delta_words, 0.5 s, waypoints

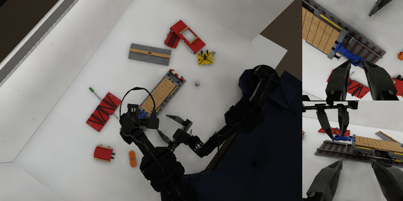R 55 1224 158, -75 29 60, 58 -16 80, 69. L -80 1219 167, 7 99 12, -10 12 -99, 27. Camera 1280, 0 98 21, 100 0 0

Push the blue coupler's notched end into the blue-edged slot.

R right 0 tipaway 0 open 1 L left 1 down 4 near 3 tipnear 1 tipright 1 close 27
